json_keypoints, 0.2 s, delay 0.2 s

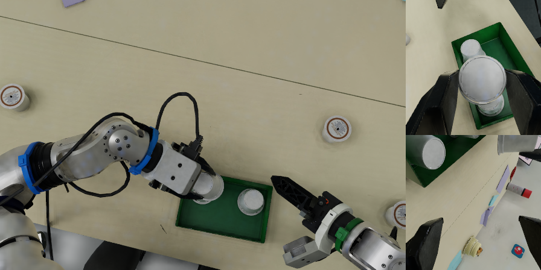R 259 -137 137, 38 76 -53, -1 57 82, 73. L 224 -7 130, -6 -80 -60, -97 19 -16, 39. Camera 133 -35 846, 23 7 -97, 31 -95 0
{"right": {"points": [212.4, -228.0, 200.8, 259.0, -163.8, 99.4, 258.2, -110.4, 175.4]}, "left": {"points": [231.2, 88.6, 202.8, 195.8, -1.2, 125.7, 252.4, -12.6, 135.1]}}

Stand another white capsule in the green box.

{"right": {"points": [214.5, -277.5, 206.5, 259.8, -235.3, 93.6, 270.1, -171.1, 160.0]}, "left": {"points": [227.9, 67.3, 201.7, 190.6, -16.8, 121.0, 236.5, -29.8, 127.7]}}
